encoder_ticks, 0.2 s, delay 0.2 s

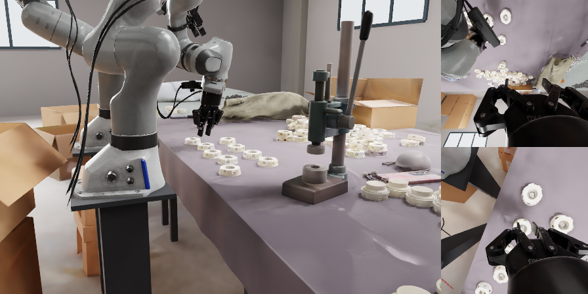R joints 42 15 6 -139 26 153 92, 306 136 59, -15 17 -97, 90 42 -7, 36. L joints 2 -64 8 -160 4 126 8, 352 307 417, 51 0 -86, 1 100 0, 88. Camera -124 -1201 335, 34 91 -23, 94 -35 0
2529,2219,2121,470,2343,3786,3093,36,2070,1320,2143,232,2096,3481,2140,88

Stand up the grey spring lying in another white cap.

2636,2213,2041,453,2166,3811,3345,36,2070,1320,2143,232,2096,3481,2140,88
